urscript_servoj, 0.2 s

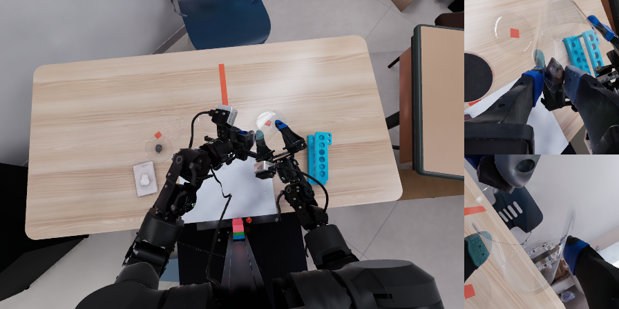R joints -7 12 -14 64 -38 -31 37, 319 -108 148, 93 32 17, 5 -57 82, 67. L joints -12 -11 30 97 -48 5 54, 297 -51 174, 40 -71 -58, -46 -70 55, 18. Camera 142 10 752, 19 -2 -98, -10 -99 0
servoj([-0.1158, 0.2062, -0.2378, 1.1101, -0.6696, -0.5469, 0.6536]) # right
rq_move(68) # right
servoj([-0.2108, -0.1960, 0.5252, 1.6860, -0.8307, 0.0833, 0.9380]) # left
rq_move(204) # left

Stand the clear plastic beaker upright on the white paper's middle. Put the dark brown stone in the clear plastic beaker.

servoj([-0.0623, 0.1904, -0.2598, 1.0459, -0.7262, -0.5974, 0.6408]) # right
rq_move(86) # right
servoj([-0.2103, -0.2005, 0.5245, 1.6908, -0.8304, 0.0849, 0.9363]) # left
rq_move(224) # left
